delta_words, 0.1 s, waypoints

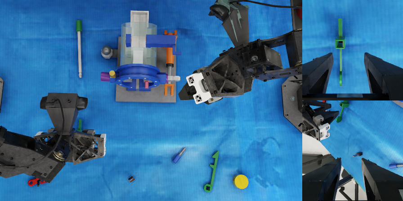R 83 539 131, -66 75 -10, 67 64 38, 20. L -156 728 68, 3 94 34, 100 -2 -3, 31. Camera 809, 2 98 21, 100 -2 0

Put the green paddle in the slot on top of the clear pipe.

R up 1 tipaway 0 close 1 L left 12 down 8 near 6 tipnear 1 cw 1 tipleft 1 close 1
